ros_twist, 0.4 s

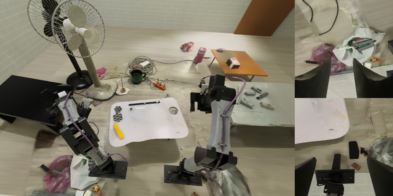R 279 -277 559, 46 -1 -89, -1 -100 1, 87. L 239 446 400, 29 -3 -96, -29 -95 -6, 36. Camera -129 11 1126, 64 2 -77, 7 -100 3

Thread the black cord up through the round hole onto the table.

right_twist: {linear: {x: 0.000, y: 0.000, z: 0.000}, angular: {x: 0.00, y: 0.00, z: 0.00}}
right_gripper: {position: 0.087}
left_twist: {linear: {x: -0.016, y: 0.061, z: -0.124}, angular: {x: 0.02, y: 0.12, z: -0.17}}
left_gripper: {position: 0.036}
